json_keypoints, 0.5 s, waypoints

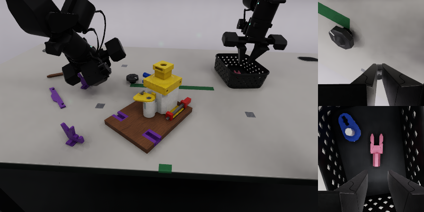R 480 -289 72, 13 0 -99, -8 -100 -1, 28. L 400 184 53, 64 -21 -74, -21 87 -44, 10. Camera -110 -2 301, 80 2 -60, 4 -100 2
{"right": {"points": [464.2, -288.5, 190.7, 481.8, -264.8, 71.9, 477.9, -313.0, 71.6]}, "left": {"points": [323.4, 210.1, 141.6, 396.5, 197.3, 46.1, 402.9, 171.2, 59.1]}}

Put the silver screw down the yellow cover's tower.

{"right": {"points": [464.1, -288.4, 190.6, 481.7, -265.3, 71.8, 477.9, -312.5, 71.5]}, "left": {"points": [303.5, 165.1, 208.8, 353.8, 133.3, 104.2, 366.4, 122.5, 115.4]}}
